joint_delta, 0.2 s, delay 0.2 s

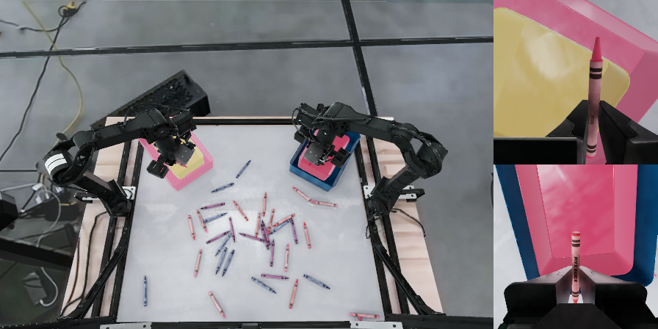R joints -37 88 65 -65 -1 -90, 166 -243 114, 0 0 -100, -62 -78 0, 7. L joints 37 85 62 -67 0 63, 147 263 111, -1 0 -100, -90 44 1, 7. Camera -296 10 1036, 42 0 -91, -1 -100 0

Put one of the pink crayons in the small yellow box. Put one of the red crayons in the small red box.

R338503392603496262493 L628563473593493906493
